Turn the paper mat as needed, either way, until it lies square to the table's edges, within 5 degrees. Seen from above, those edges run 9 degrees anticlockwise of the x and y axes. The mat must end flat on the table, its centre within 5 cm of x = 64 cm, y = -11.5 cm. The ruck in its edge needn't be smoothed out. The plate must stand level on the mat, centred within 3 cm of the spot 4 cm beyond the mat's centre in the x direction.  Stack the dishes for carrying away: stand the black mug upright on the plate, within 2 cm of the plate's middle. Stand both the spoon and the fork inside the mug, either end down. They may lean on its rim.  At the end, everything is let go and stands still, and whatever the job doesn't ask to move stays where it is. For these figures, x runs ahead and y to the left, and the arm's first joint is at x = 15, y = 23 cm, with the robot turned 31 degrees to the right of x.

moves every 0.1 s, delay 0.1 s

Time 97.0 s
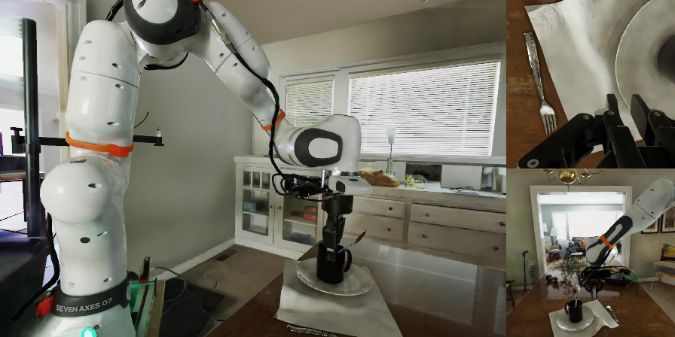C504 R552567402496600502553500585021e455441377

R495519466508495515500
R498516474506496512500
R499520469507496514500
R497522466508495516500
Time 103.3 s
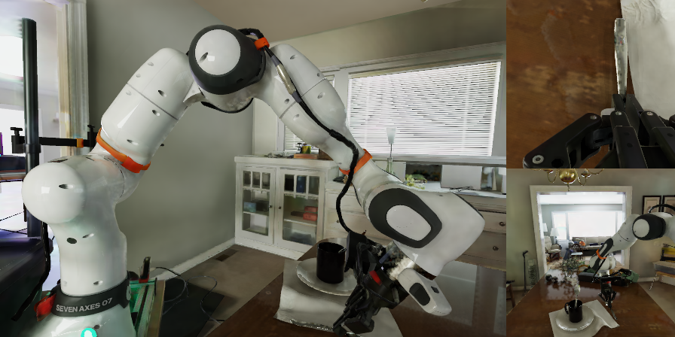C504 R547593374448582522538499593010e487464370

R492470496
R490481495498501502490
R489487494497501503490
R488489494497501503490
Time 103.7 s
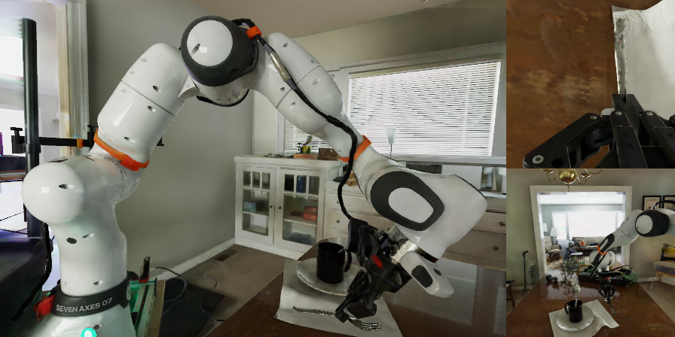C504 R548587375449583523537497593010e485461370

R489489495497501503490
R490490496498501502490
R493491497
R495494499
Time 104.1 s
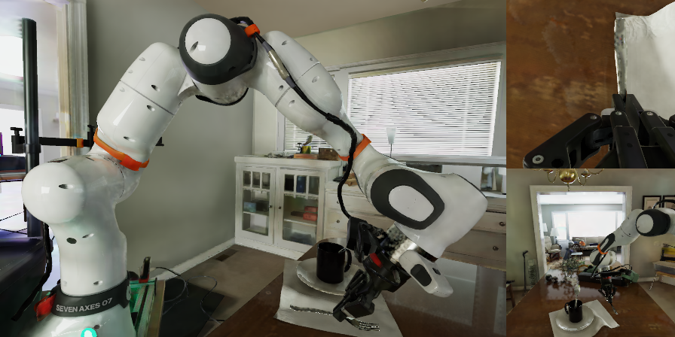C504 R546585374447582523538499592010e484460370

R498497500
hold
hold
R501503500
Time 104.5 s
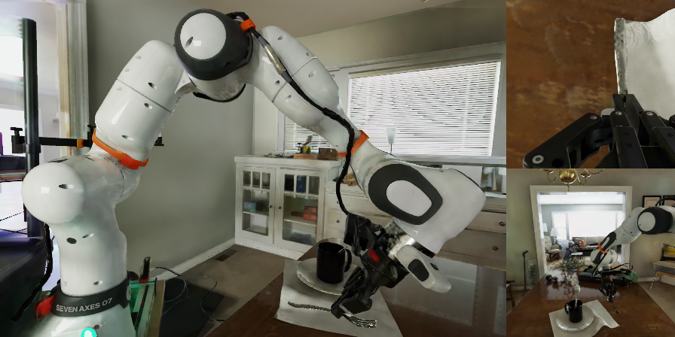C504 R545584373447582522539500592010e483459370

R501502500
R502502500
R502502500
R502502500
R502502499
R502502499
R502502499
R502502500
R502502500
R502502500
R502502500
R502502500
R502501500
R502500500
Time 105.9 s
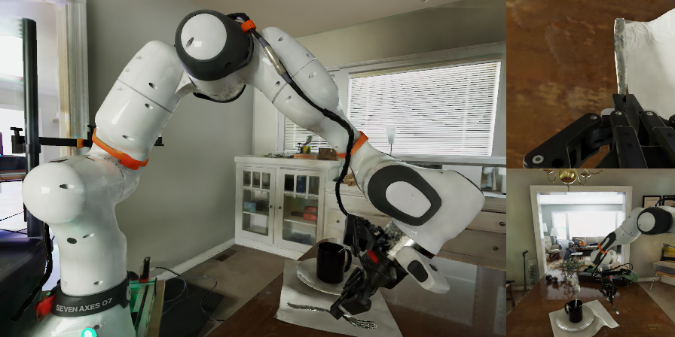C504 R544584373447582522538500592010e483459370

R502500500
hold
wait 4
R501489503498499495490
R503479505496498491490
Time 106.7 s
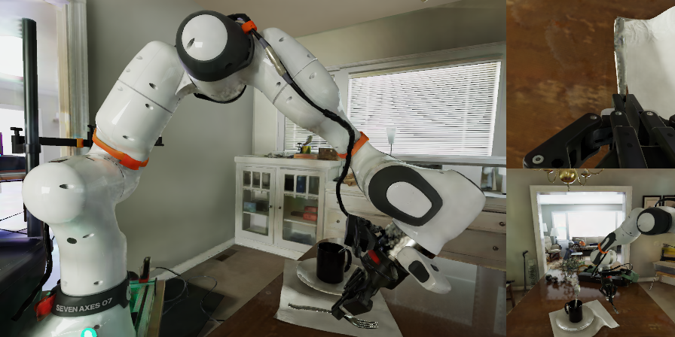C504 R545584373447582522538500592010e482459370

R505465513493498484490
R503453520491498479490
R500447527490499476490
R497445531490499475490
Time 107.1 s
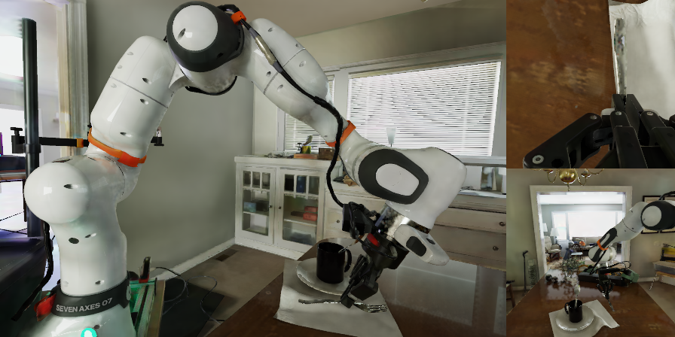C504 R552578377460590515535500594010e476453372

R496449533490499474490
R496454533490499474490
R497459535491500474490
R498462535491500475490
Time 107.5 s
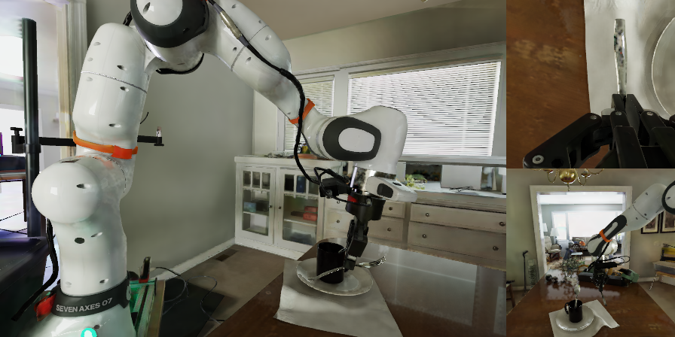C504 R556563387485599504533501595010e460443374

R500464536492499475490
R502465536492499475490
R504466537492499474490
R505467538493499474490
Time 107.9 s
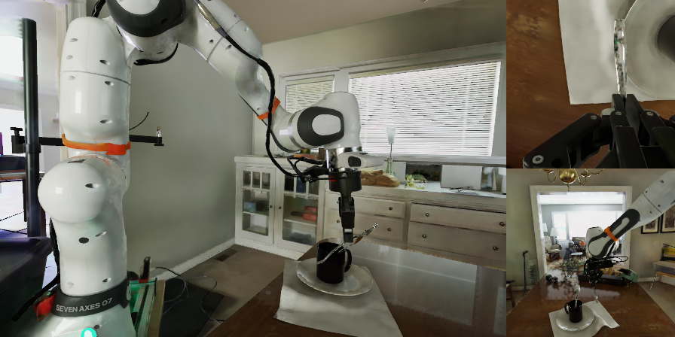C504 R560554398509600496531501595010e449438374

R505471538493499475490
R506474537494499476490
R502481527496500482490
R504489528498500487490
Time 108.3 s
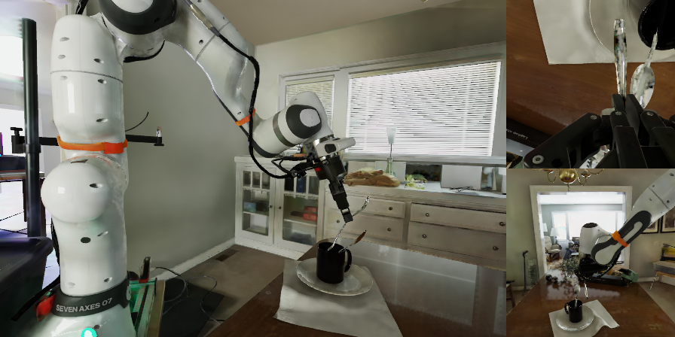C504 R565544412537592487529502596010e443437375

R507494531499500491490
R509496531499500493490
R506514524499501496490
R503531514
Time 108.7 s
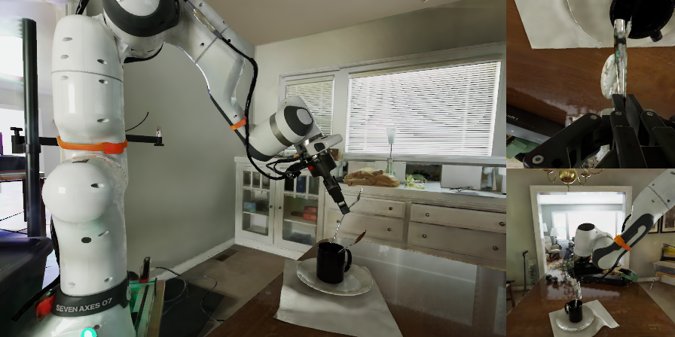C504 R567542421547587486528501596010e444437377

R500545506
R500537503
R498536501
R497532499
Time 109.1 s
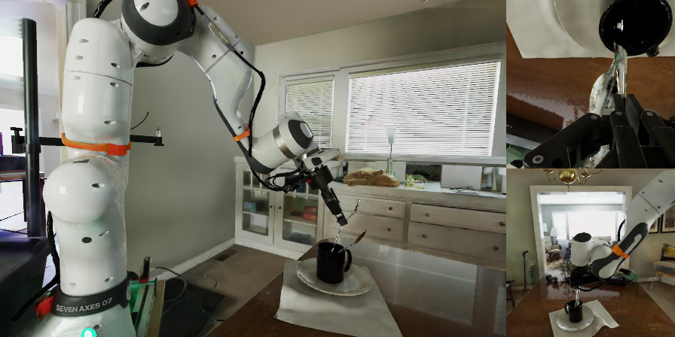C504 R567552424547587485528502596010e450439380

R497529498
R495527497
R495524498
R495516498
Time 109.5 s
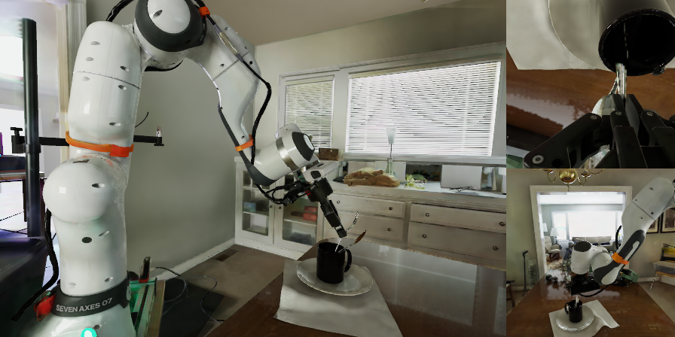C504 R567561424547587484529502596010e454441381

R495512498
R495510498
R495510498
R495511498
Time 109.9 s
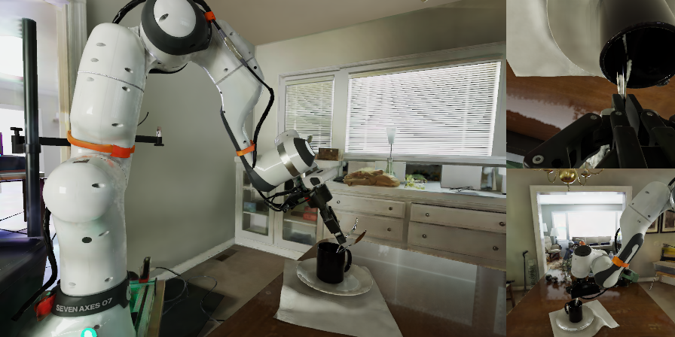C504 R567565424547587484529502596010e457442382

R494511499
R494511499
R494509499
R495507499
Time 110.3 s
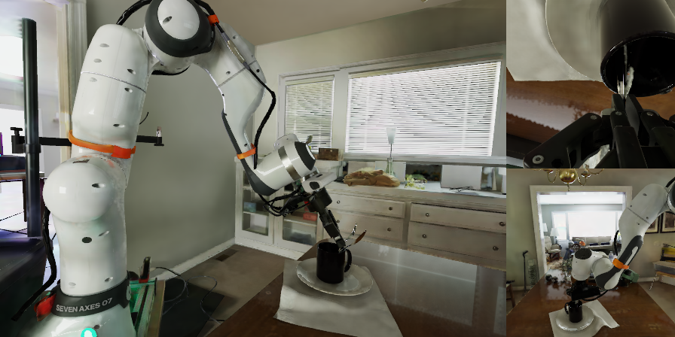C504 R566568423547587484529502596010e458443383

R495504499
R495502499
R496501499
R496500499
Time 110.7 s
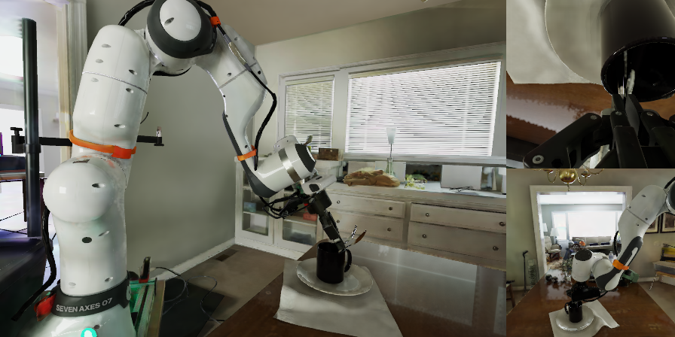C504 R566569423547587484529502596010e459443383

R496500499
R495501499
R496500499
R497499499
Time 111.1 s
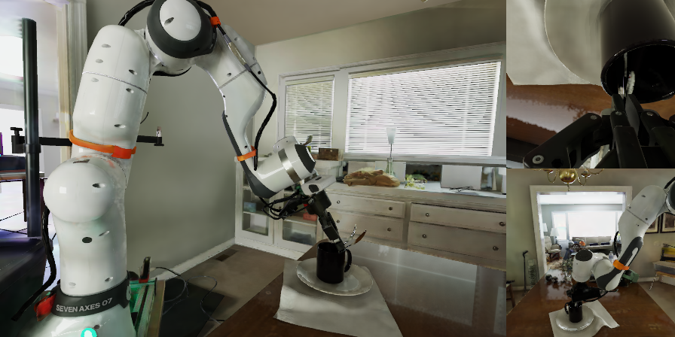C504 R566569423547587485529501596010e459443383

R498498499
R499497499
R499497499
R499497499
R499498499
R499498499
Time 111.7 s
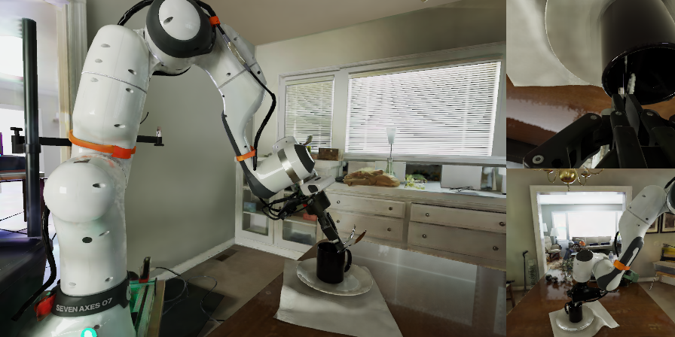C504 R565569423547587485529501596010e458443383

hold
hold
hold
hold
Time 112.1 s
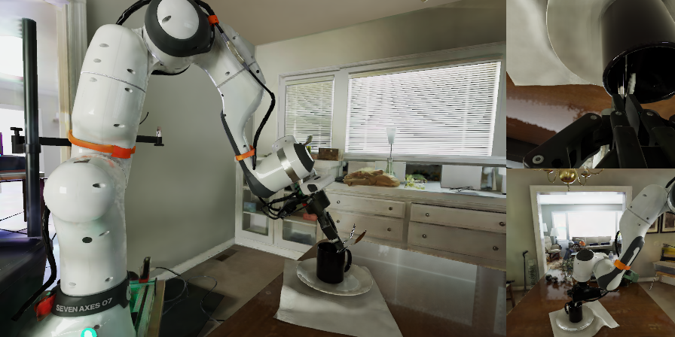C504 R565569423548587485529500596010e458443383

hold
R500500500500500500520
R500500500500500500520
R500500500500500500520
R500500500500500500510
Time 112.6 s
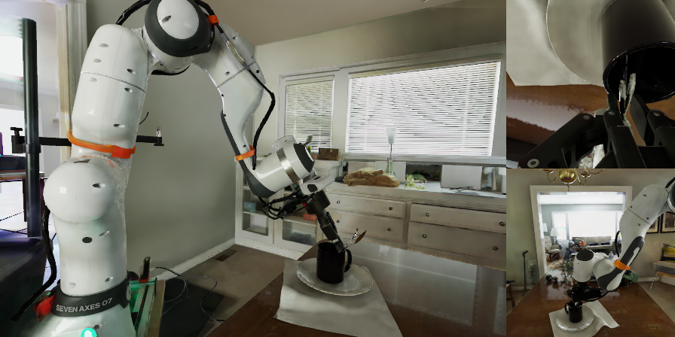C504 R565569423548587485529500596025e458443382

R493487502
R486474504
R471473500502499505500
R458476494502497511500
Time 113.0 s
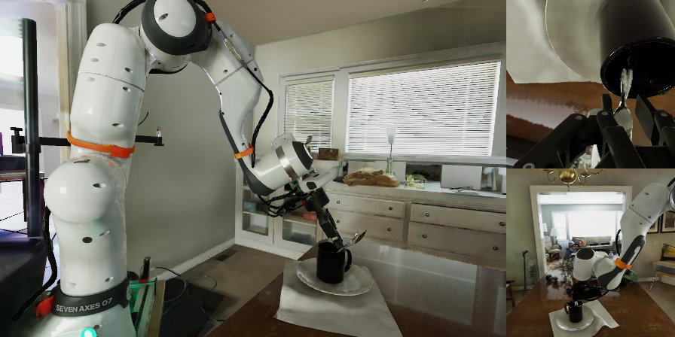C504 R564566424548587486529499596031e455442382

R452482489502496514500
R451496482502496516529
R452507478503496516530
R454516475503495517527
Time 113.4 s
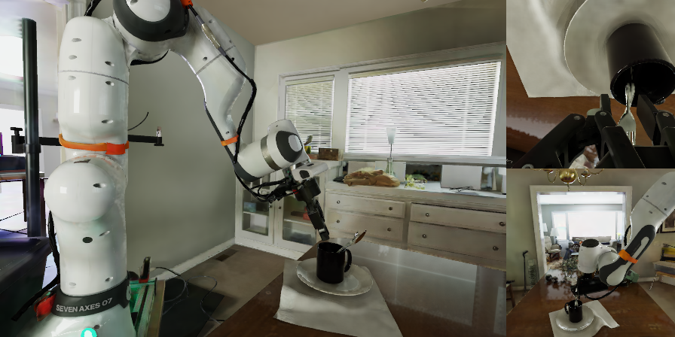C504 R552561422537592490527499596038e446438378

R466515480502496513517
R469517480503496513507
R469520480503496514500
R467522479503496515500
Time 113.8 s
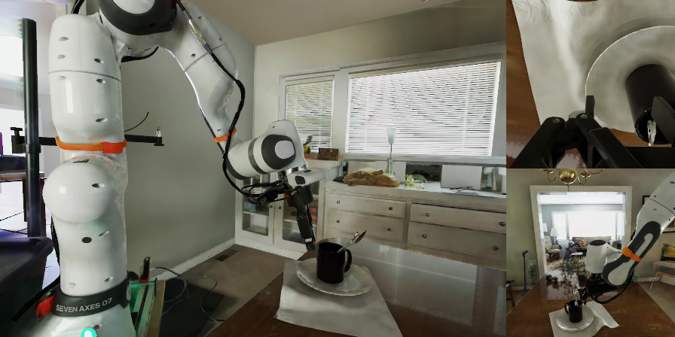C504 R541567416524597494525500597060e442436375

R474518483503496513500
R479517486503497511500
R483515489502497509500
R486515491502497509500
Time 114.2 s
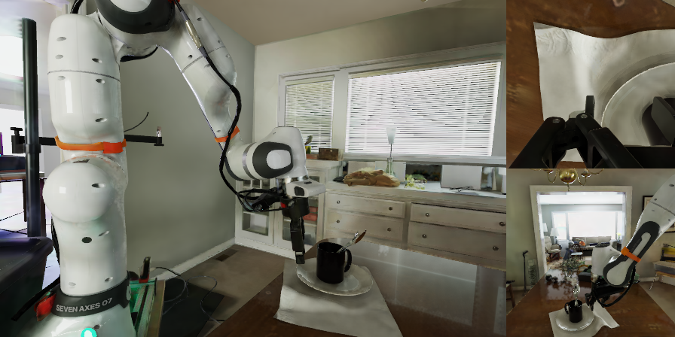C504 R534573411512599497522500597060e441436375

R489515493502498508500
R492514495502498507500
R495513496501498506500
R496513496501498506500
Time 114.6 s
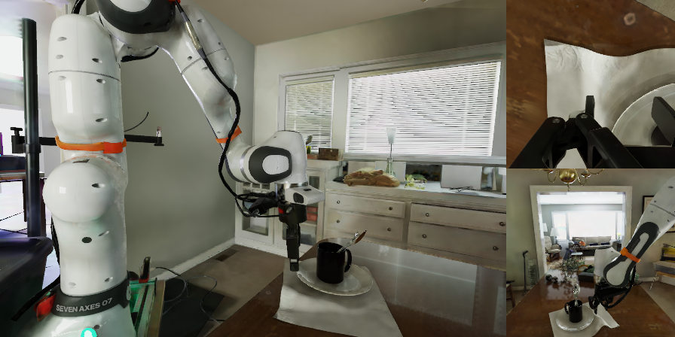C504 R530576408506600498521500598060e442436375

R497512497501498505500
R498512496502499505500
R498511496502499505500
R499509497502499504500
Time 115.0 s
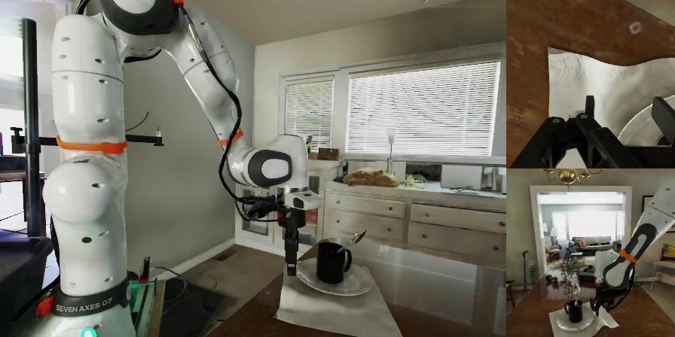C504 R528579408504600498520501598060e443437375

R501506498501499503500
R502505499501499503500
R502503500
R503503500
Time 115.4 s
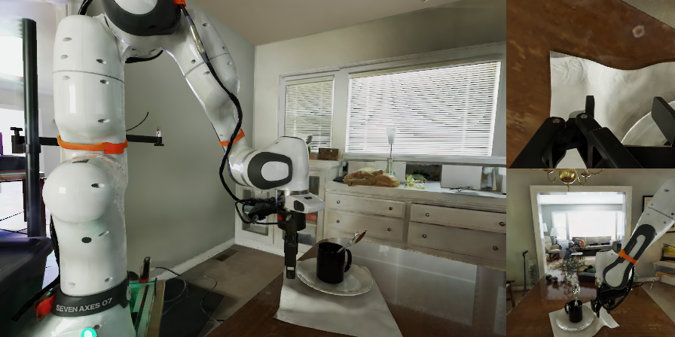C504 R527580407502600499520501598060e444437375

R503503500
R504503500
R504502501
R504501502
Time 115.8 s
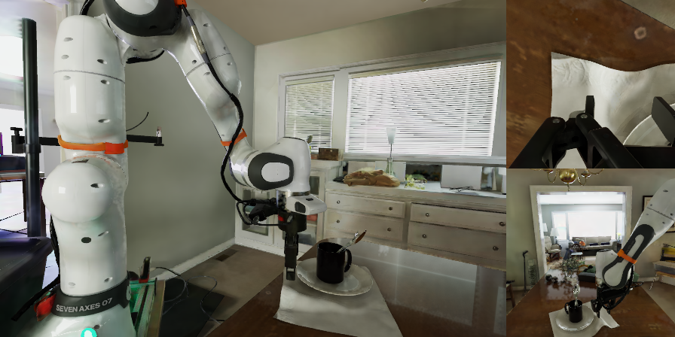C504 R527581406500600500519500598060e445437376

R502500503
R501500502
hold
hold
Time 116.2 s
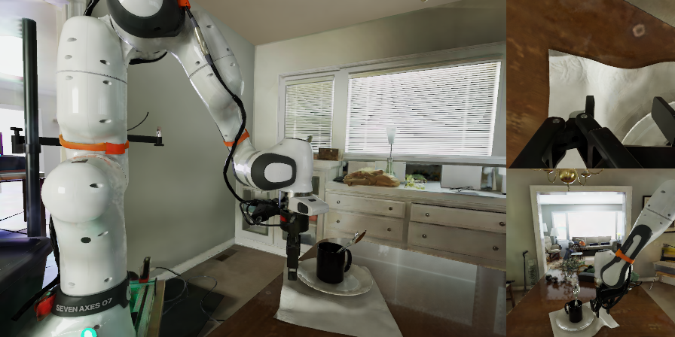C504 R528581407499600500519500598060e447438376

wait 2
R499514500
R498529500
R499539500
R500545500
R501540500
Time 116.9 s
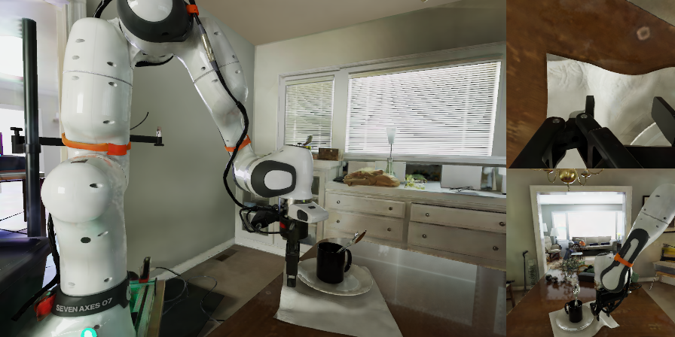C504 R527587407498600500519501598060e451439378

R502533501
R503520501
R504510502
R505503502501500498460
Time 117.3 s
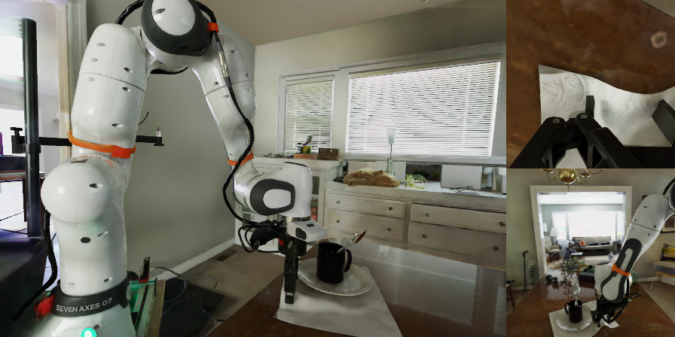C504 R526597406498600499519501598060e458443381

R505501502501500497460
R504500501501500497460
R502501501500500498460
R499501500500500499464
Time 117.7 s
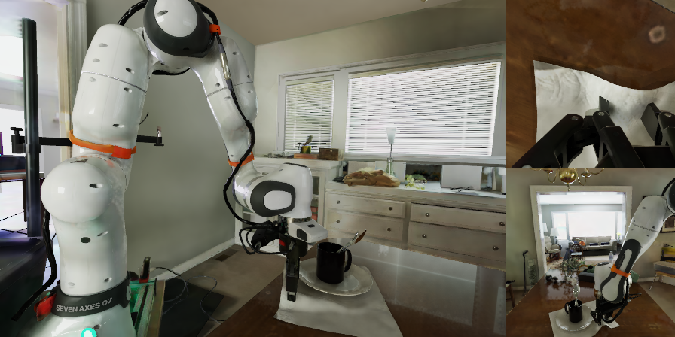C504 R528597407499600500519500598031e459443381

R498502499500500500475
R498501499500500500485
R498501499
R498500499
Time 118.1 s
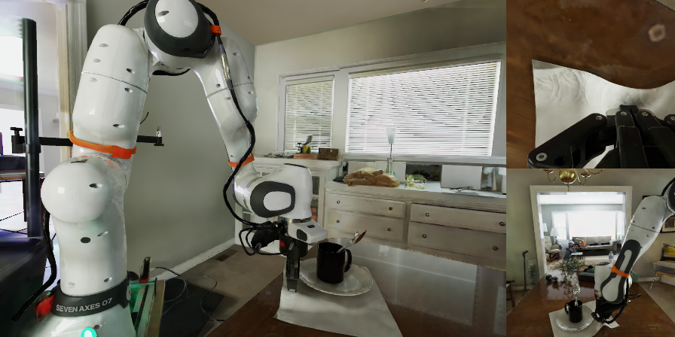C504 R528597407500600500519500598003e459443381

R498500499
R499500497500502500500
R501500494500505500497
R504500489500510500497
R507500484500515500497
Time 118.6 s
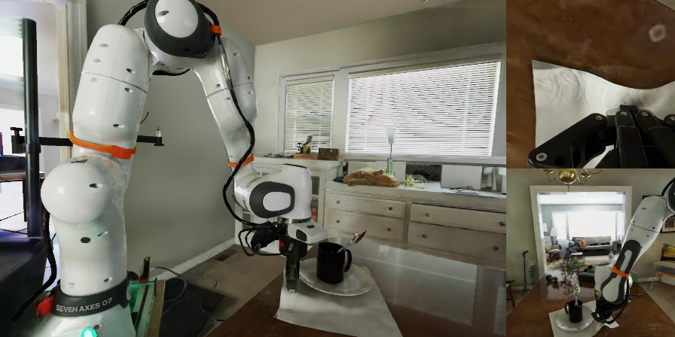C504 R528597407500600500520500598003e459443381

R510500480499518500497
R512500478499520500497
R513500480499520500497
R514500483500518500498
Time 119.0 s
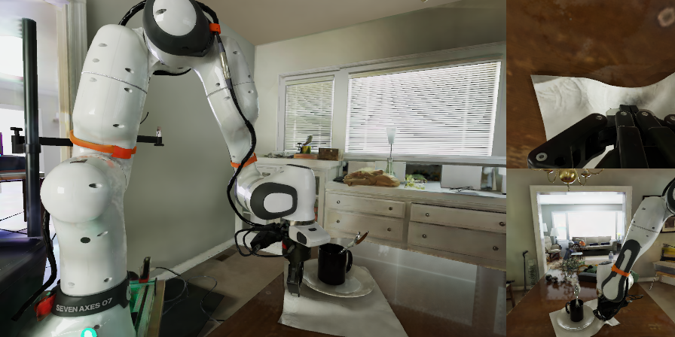C504 R529597403500600500532500595003e460443380

R514500487500516500498
R512500491500512501498
R512500493500511501498
R512500493499511501498
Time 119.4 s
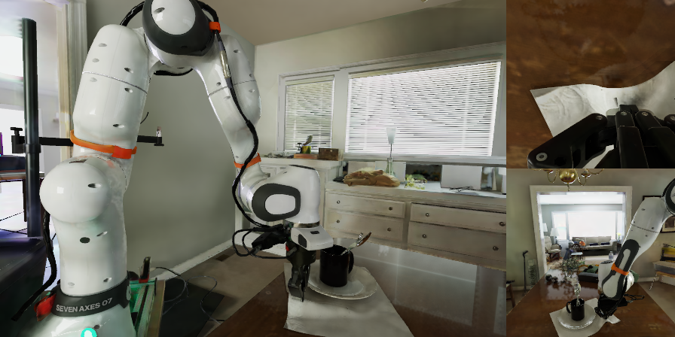C504 R531597399500600500544500590003e460443380

R513500492499511501498
R514499491499512501498
R513499492499510501498
R510499494499508501498
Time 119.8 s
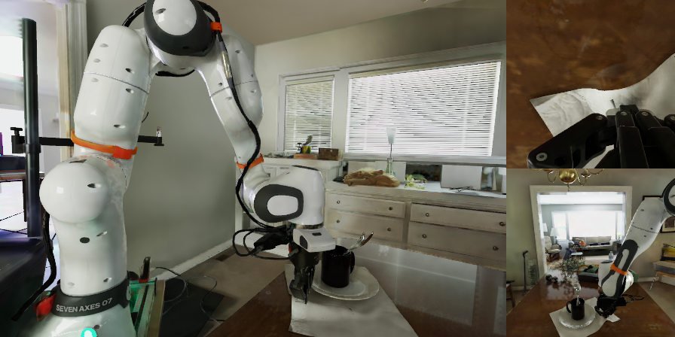C504 R533598397501600500550499587003e461444380

R508499496500506501498
R507499498500505501498
R507499498500505501498
R507499498499504501498
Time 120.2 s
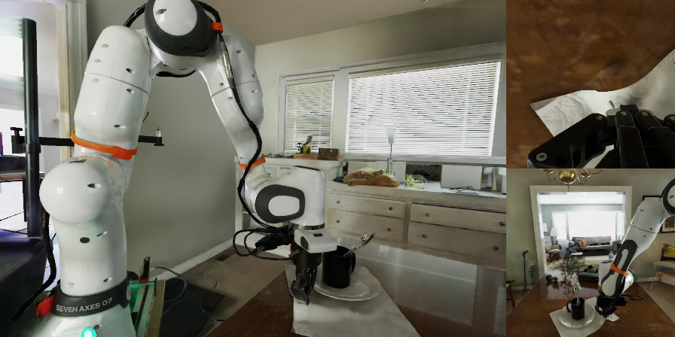C504 R534598396501600500553499585003e462444380

R506499498499503501498
R505499499
R503499500
hold
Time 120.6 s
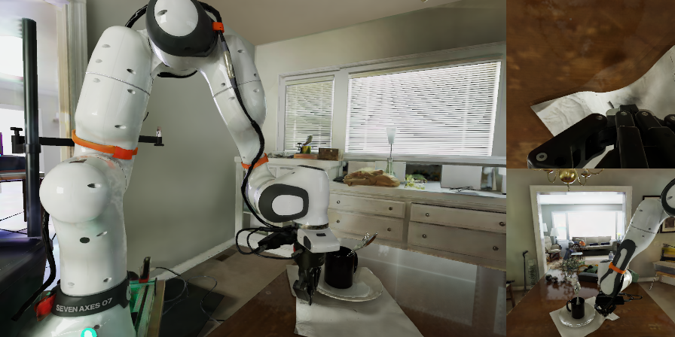C504 R536598395500600500556500583003e462445380

hold
hold
hold
hold
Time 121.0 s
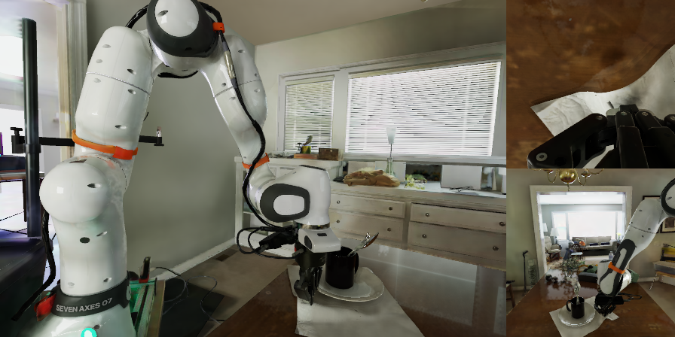C504 R536597395500600500557500582003e462445380

hold
hold
hold
hold
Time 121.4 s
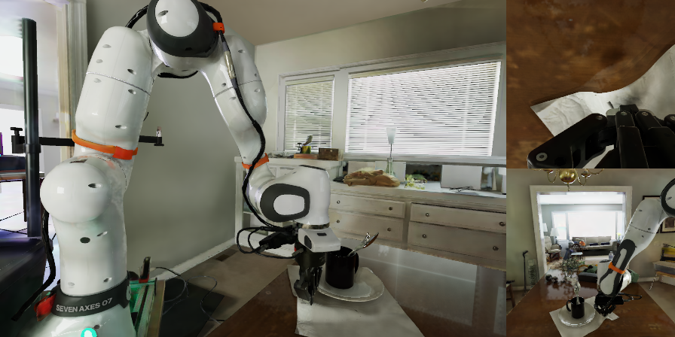C504 R536597395500600499556501583003e462445380

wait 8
R496500504501503500498
R493501508501506500498
R488501515501511500498
R484500522501516500498
R482500526501519500498
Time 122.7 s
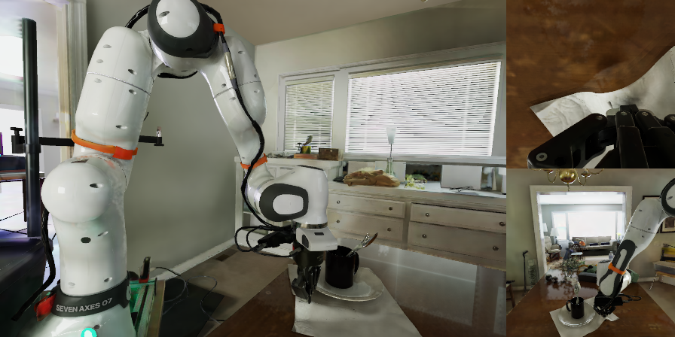C504 R535598398499600499560501580003e462445381

R482499527501521499498
R483497526501521499498
R485497526501522499498
R490496517501517498498
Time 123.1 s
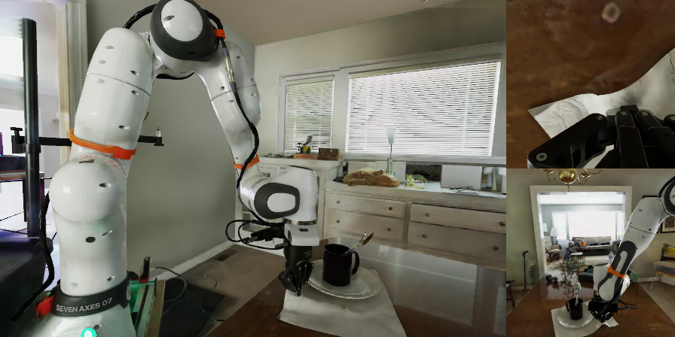C504 R530599406498600499573502569003e461445384

R492496515501516498498
R494495513501515498498
R494495513501515498498
R496495509501512498498
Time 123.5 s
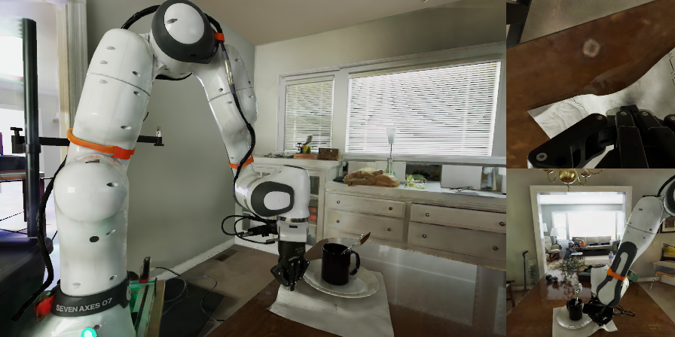C504 R527599412498600499581502558003e459444386

R497495507501510498498
R498495506501510499498
R498495507501510499498
R498496507501510499498
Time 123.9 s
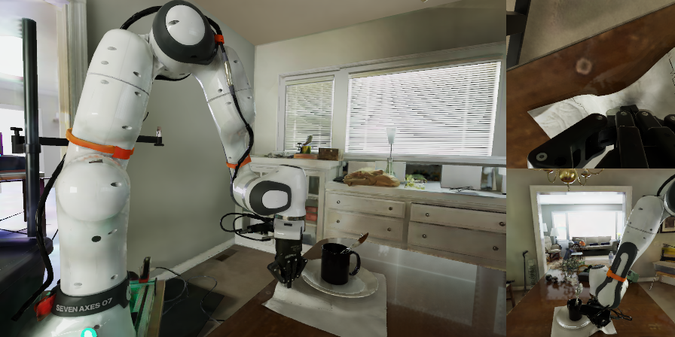C504 R526599415499600498585502552003e459444387

R498496508501510499498
R499496508501510499498
R500496505501508499498
R501496503501506499498
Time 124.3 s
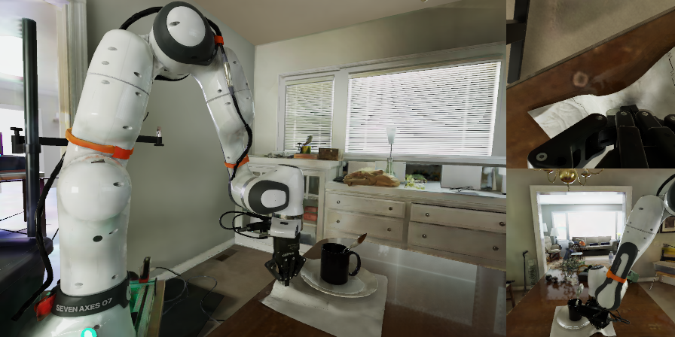C504 R524599417499600498588502547003e458444388

R502496501501504499498
R502496500502504499498
R502496500502504499498
R502496500502504499498
R502496500501503499498
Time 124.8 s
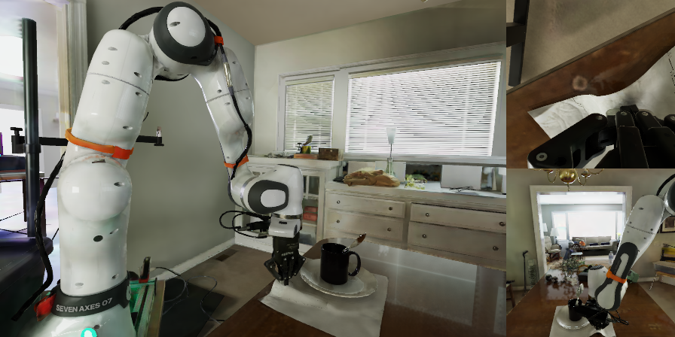C504 R524599418499600499589502545003e458444388

R502496499501503499498
R501497499
R501498499
hold
